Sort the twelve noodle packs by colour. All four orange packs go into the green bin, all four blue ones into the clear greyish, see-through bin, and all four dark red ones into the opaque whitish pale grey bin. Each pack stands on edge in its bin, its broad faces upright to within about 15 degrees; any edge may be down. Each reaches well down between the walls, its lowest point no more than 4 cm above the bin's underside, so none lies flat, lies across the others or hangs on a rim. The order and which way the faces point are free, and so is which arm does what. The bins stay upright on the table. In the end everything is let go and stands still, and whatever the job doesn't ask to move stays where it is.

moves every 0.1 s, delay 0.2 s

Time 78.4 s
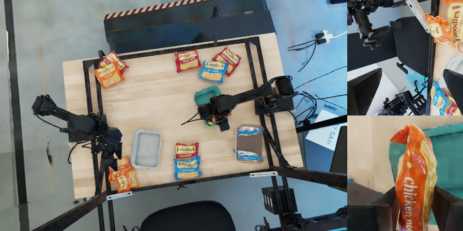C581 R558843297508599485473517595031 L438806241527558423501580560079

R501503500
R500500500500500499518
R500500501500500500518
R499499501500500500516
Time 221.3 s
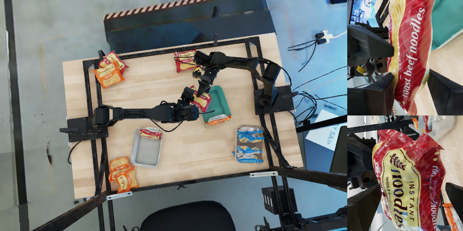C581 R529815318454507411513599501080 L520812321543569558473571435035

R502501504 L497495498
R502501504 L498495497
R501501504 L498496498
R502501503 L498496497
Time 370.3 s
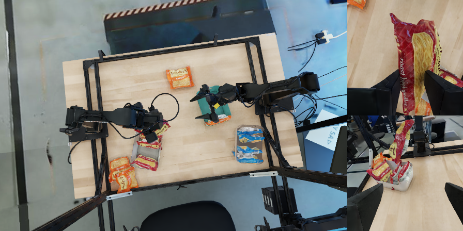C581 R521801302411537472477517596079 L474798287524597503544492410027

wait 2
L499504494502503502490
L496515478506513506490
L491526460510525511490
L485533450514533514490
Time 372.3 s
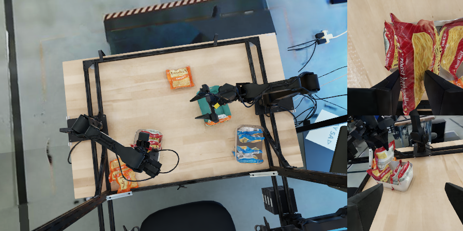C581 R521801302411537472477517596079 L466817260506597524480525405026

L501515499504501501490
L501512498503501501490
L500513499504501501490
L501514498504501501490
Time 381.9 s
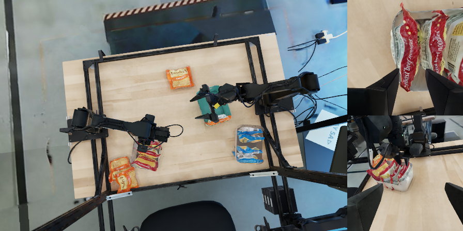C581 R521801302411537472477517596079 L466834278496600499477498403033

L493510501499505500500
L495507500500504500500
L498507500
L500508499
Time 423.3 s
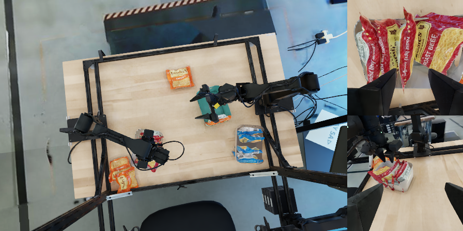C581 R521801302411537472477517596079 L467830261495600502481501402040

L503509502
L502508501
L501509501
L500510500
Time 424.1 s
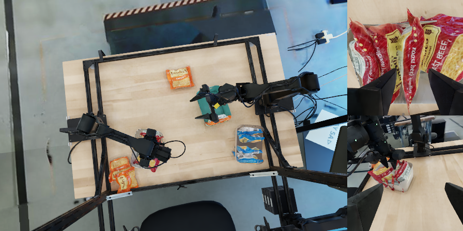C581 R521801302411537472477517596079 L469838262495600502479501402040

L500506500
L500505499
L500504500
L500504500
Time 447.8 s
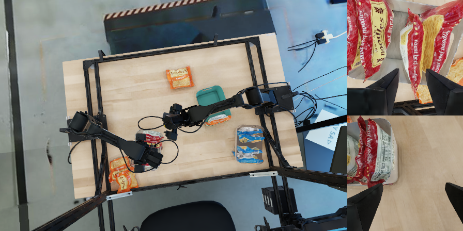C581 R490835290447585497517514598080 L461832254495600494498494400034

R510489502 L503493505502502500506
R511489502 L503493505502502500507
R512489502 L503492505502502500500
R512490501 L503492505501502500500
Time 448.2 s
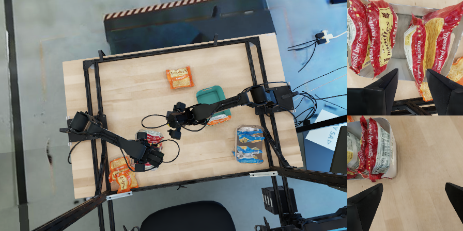C581 R494831291447585497517514598080 L462829256495600496495496400037

R511488502 L503492505501502499500
R510489502 L503493505502502500500
R505492501 L502496503
R501496500 L501498501
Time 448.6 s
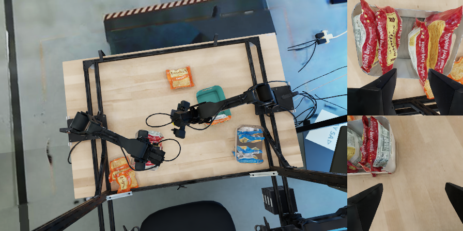C581 R499828292447585497517514598080 L463826258495600498492498400040

R499497498
R499497499
R499497499
R499497499
R499498499
R500498500
R500499500
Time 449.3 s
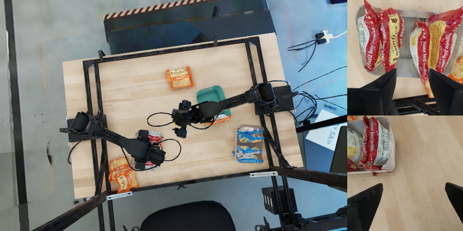C581 R500827292446584497517514598080 L463825259495600499491499400040

hold
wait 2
R499501506499502500500
R499506522495508498500
R500510543489516496500
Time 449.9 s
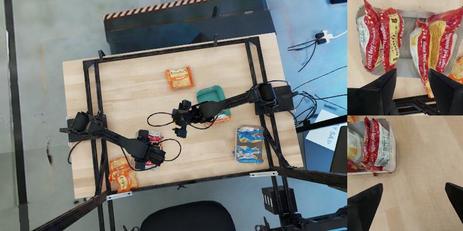C581 R500826292446584497517515597080 L463825259495600499491499400040

R503514562484522495500
R508517573480527494500
R514518580478531494500
R521516580476532496500
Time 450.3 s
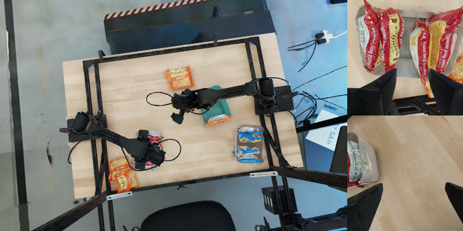C581 R500831311450586496541528587080 L463825259495600499491499400040

R526514577477532497500
R529513567478530498500
R528509553480526499500
R524506540485520500500
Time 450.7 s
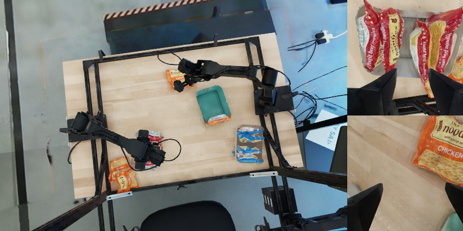C581 R509837343452587490575546548080 L463825259495600499491499400040

R515503523491512500500
R506501508496504500500
hold
hold
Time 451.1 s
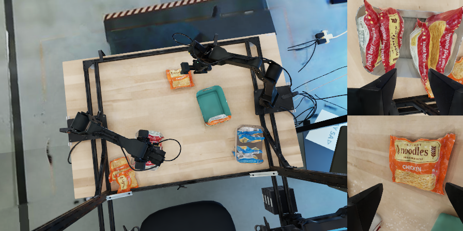C581 R517839357450585487583552519080 L463825259495600499491499400040

hold
hold
R500515504
R500529508
R501525506
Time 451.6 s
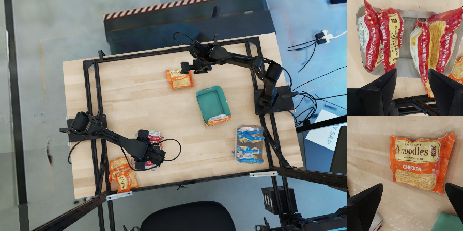C581 R517839358449585487583552519080 L463825259495600499491499400040

R501521505
R500526504
R499524503
R496515500
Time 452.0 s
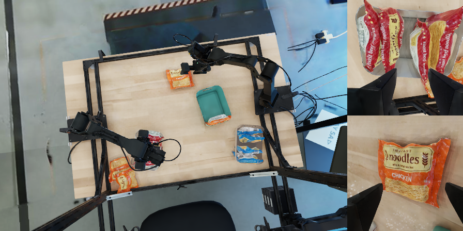C581 R517849360450585487583552519080 L463825259495600499491499400040

R490507497
R485505496
R485504497502500494500
R487506497503500488500
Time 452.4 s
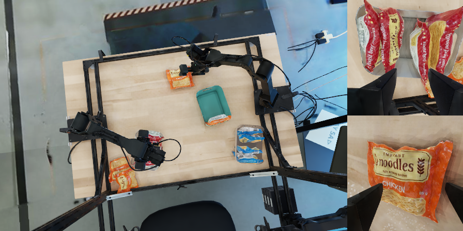C581 R515855360450585486583552519080 L463825259495600499491499400040

R490508497504500483500
R491509498505501481500
R491508499505501480500
R491509498505500480500
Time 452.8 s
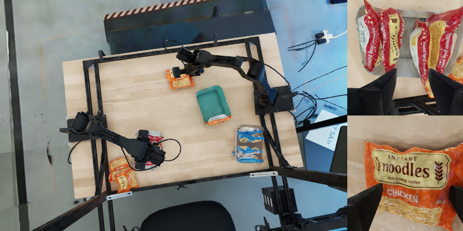C581 R510858359465593490591536521080 L463825259495600499491499400040

R491509497504500482500
R492510498504500484500
R495508497500500497494
R496505497496500511494
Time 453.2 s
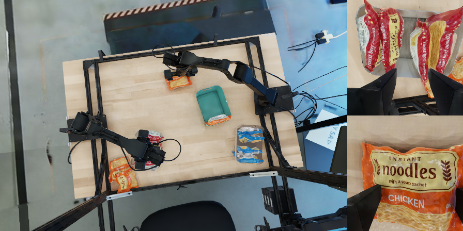C581 R505859358488599497596513523080 L463825259495600499491499400040

R496503497495500518489
R496502497495500518491
R495499497495500519483
R496499497494499519487
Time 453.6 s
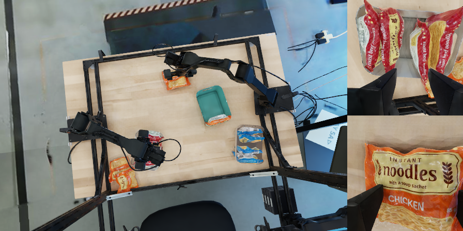C581 R503860358474596493594527521073 L463825259495600499491499400040

R496498497495500519479
R496498498495500519485
R496497498495500520480
R496496498495500520486
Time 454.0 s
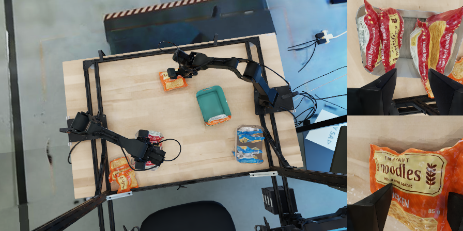C581 R501859357450585487583552519051 L463825259495600499491499400040

R496495499497500512475
R498496498499500503480
R498495499500500499470
R498495499500500500476
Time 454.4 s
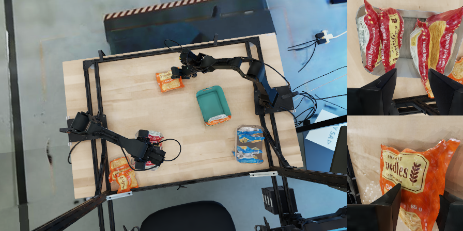C581 R499857356433572483571569515028 L463825259495600499491499400040

R498492501500500501476
R499491500500500500476
R499480500
R500472499
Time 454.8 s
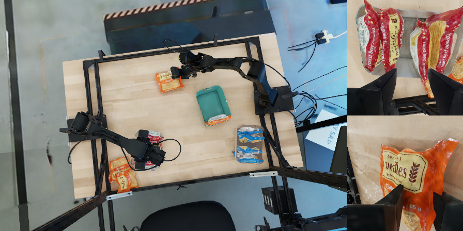C581 R498856356434573483571568515024 L463825259495600499491499400040

R500461500
R500454500
R500449500
R500450500
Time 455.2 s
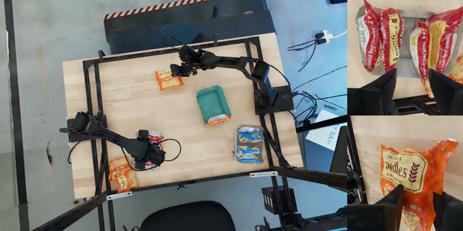C581 R498844356434573483572568515024 L463825259495600499491499400040

R500450500
R500450500
R500469500
R500489499
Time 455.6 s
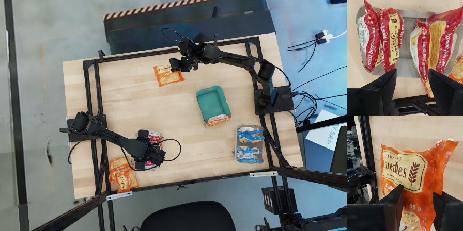C581 R498824356434573483572568515024 L463825259495600499491499400040

hold
hold
hold
hold
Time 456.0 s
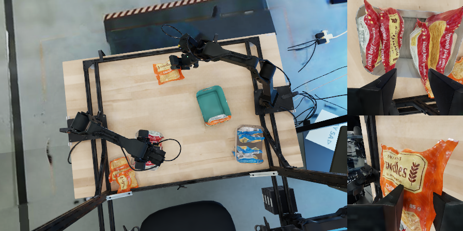C581 R498819357434573483571568515024 L463825259495600499491499400040

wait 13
R501500498502499500490
R504502491506496498490
R508502483512492495490
R513502476517488492490
R518502472522483489490
R524500470526479488490
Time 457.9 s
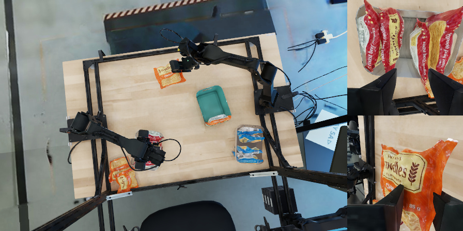C581 R500819352438577486572563528024 L463825259495600499491499400040

R530499470529476486490
R535496472530474485490
R537493474530472484490
R537490479529472485490
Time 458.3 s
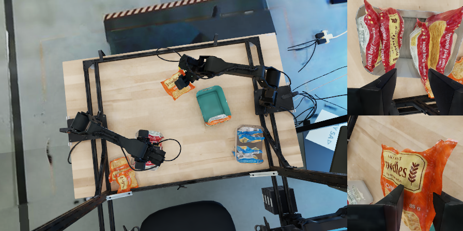C581 R510818339454589499565534568024 L463825259495600499491499400040

R535488484527472485490
R532488488524474486490
R527488492520478488490
R521490495515484491490
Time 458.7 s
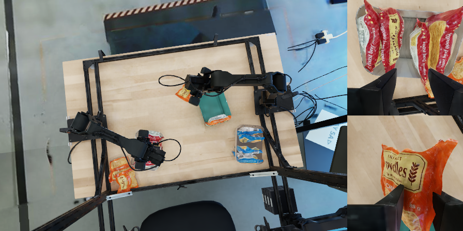C581 R524814331469593520533491594024 L463825259495600499491499400040

R513494498509491495490
R505498500504496498490
hold
hold
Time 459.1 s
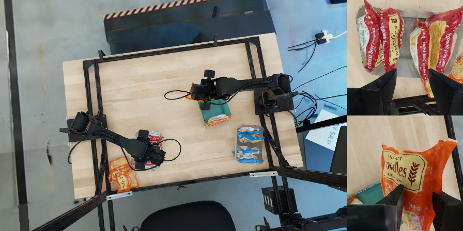C581 R531810329473592530512472595023 L463825259495600499491499400040

hold
hold
R504503499503497498490
R512509498511489493490
R522515495519479488490
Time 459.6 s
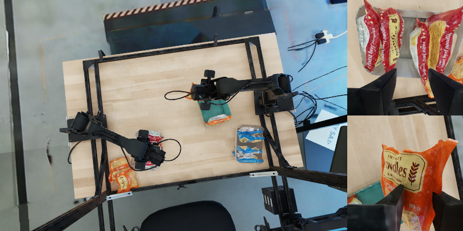C581 R532811329474591531511471595023 L463825259495600499491499400040

R527517497523474486490
R526515499522475486490
R517510500516483490490
R507504500507493496490
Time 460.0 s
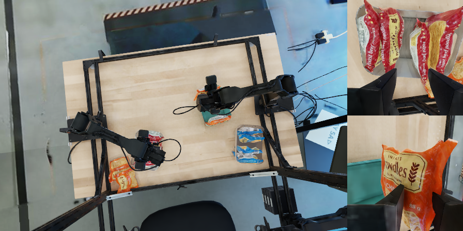C581 R541816328476586546479449584023 L463825259495600499491499400040

hold
hold
hold
hold
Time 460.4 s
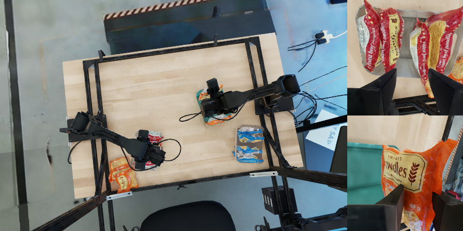C581 R544818328476582552467443575023 L463825259495600499491499400040

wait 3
R501510497502501500490
R501520496503502501490
R500528497503502501490
R499530499503502501490
R499529500503502501490
R500528500503501501490
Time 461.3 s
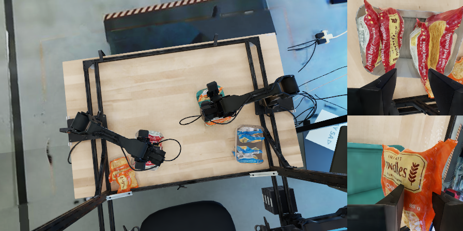C581 R544826327476580555470440574023 L463825259495600499491499400040

R500525502
R499523503502500501490
R498519504
R498517506502500500490
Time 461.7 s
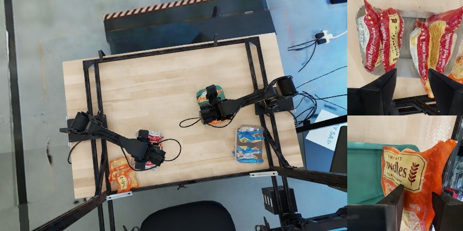C581 R544836327476578558471437573023 L463825259495600499491499400040

R499515505
R499513503
R500508501
R500503500
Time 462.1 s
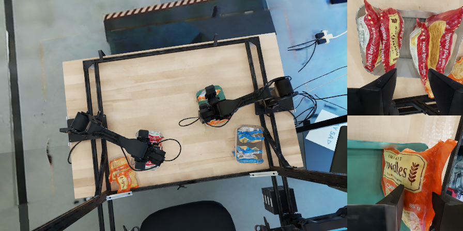C581 R544843329476577559472436571023 L463825259495600499491499400040

R500501500500500500518
R500501498500500500518
R501499498500500500515
R501499498
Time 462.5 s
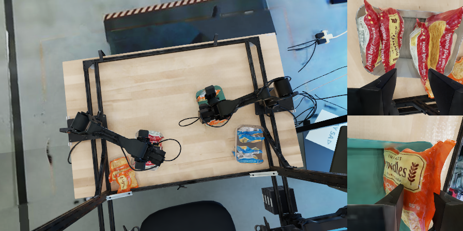C581 R544844329475577559472436571031 L463825259495600499491499400040

R502495496
R502490494
R500500500
R500500500
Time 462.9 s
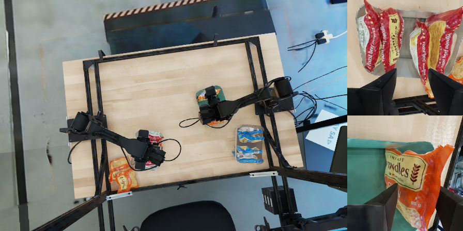C581 R544843328475577559472436571039 L463825259495600499491499400040

hold
R500498498
hold
R501493496500500500505
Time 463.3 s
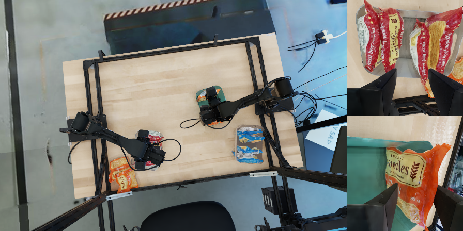C581 R545842327476577559471436571039 L463825259495600499491499400040

R503487492501500500505
R503484491501499500505
R503484494
R500473497
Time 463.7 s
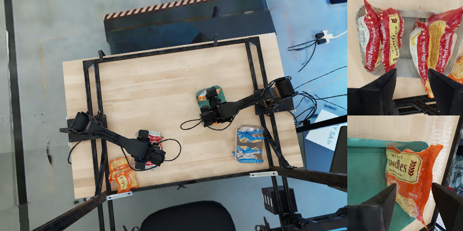C581 R545839326476577560472436571044 L463825259495600499491499400040

R501464498
R500459499500500500534
R500459500500501500534
R499475500500500501522
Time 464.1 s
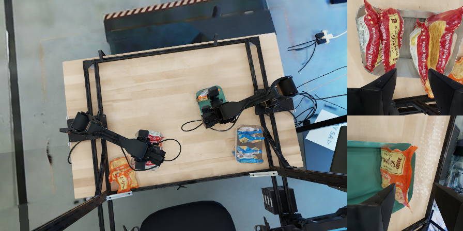C581 R545828324475576560471435571052 L463825259495600499491499400040

R500492500
hold
hold
hold
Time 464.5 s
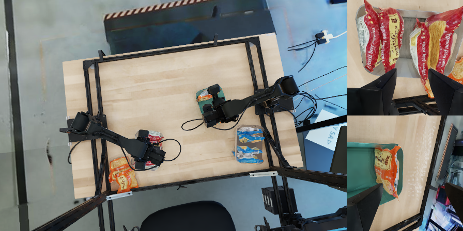C581 R545819324475576560472435571079 L463825259495600499491499400040

hold
L500500500499523500500
L501500500499545499500
L500500500499557499507
L500500500499557499507
L500500500499557499508
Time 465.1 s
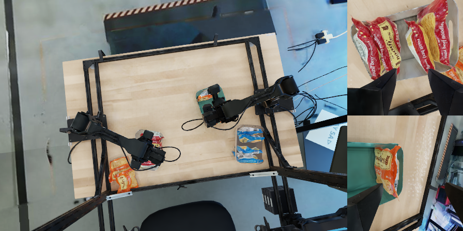C581 R545819324475576560472435571079 L463825259495600500453497412041

L500500499500557499500
L500500500500556499506
L500500500499556500500
L500500500499556500506
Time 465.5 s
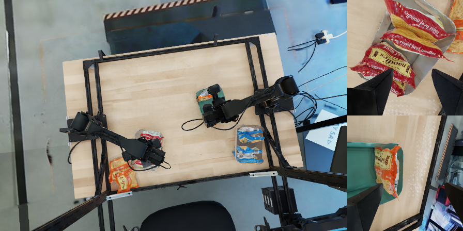C581 R545819324475576560472435571079 L463825258495600500404495471050

L500499500499556499500
L500500500499557499506
L500500500499557499500
L495499496495535499505
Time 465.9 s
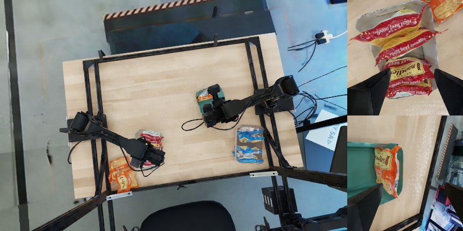C581 R545819324475576560472435571079 L463825258495600501412495547057

L490499493491514501500
L487498491489502502500
L491499494493501501500
L491499494493502501500
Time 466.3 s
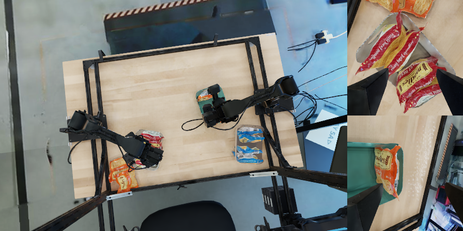C581 R545819324475576560472435571079 L461825257494600494439501579061

L490499492491503501500
L487498490489503502500
L491499494492502501500
L491500494492502501505
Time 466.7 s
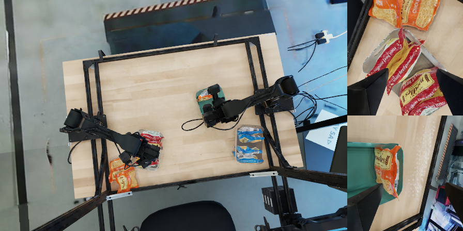C581 R545819324475576560472435571079 L457825254492598482441510580061

L490501493490503501505
L488500491489504502500
L492500494493503501500
L492502494493502501500
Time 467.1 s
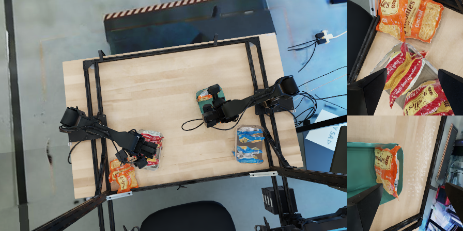C581 R545819324475576560472435571079 L453825251489595470444519580066

L490503493491502501500
L489504492490503501500
L490503493492503501500
L491503494493502501500
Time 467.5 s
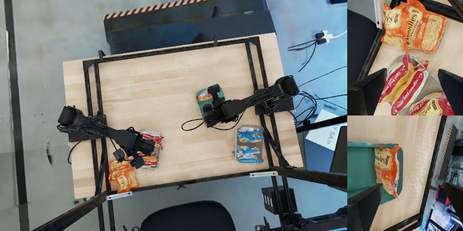C581 R545819324475576560472435571079 L449826248487591460445527579066

L492503495494502501500
L493504495494502501500
L494504495494502500500
L494503496495501500500
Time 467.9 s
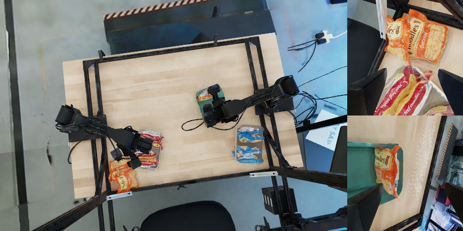C581 R545819324475576560472435571079 L445827246484586452447534578066

L495503497496501500500
L496502497496501501500
L496502497496502501500
L496502497497501500500
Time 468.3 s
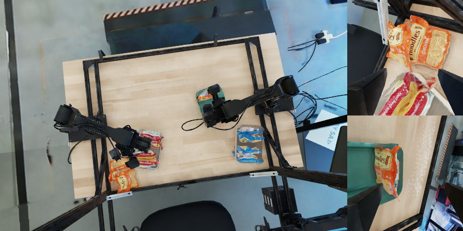C581 R545819324475576560472435571079 L443828245483582446448539576066

L496502498497501500500
L497501497497501500500
L496502497497501501500
L496502498497501501500
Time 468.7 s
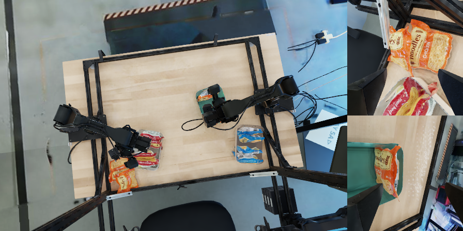C581 R545819324475576560472435571079 L442829244482580443449542575066

L496502498496501501500
L496502497496501500500
L496502497497501500500
L497502497497501500500
